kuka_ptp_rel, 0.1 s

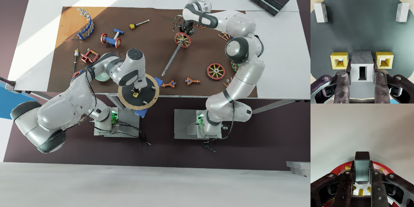R joints -18 40 44 -87 -20 105 55, 607 -192 61, -23 7 -97, -42 -90 4, 23. L joints -36 -45 -27 -153 -22 103 72, 129 129 175, -10 5 -99, -90 42 12, 33. Camera -219 11 1142, 25 1 -97, 3 -100 0

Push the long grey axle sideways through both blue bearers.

R: GRIP(0.0)
L: GRIP(0.0)
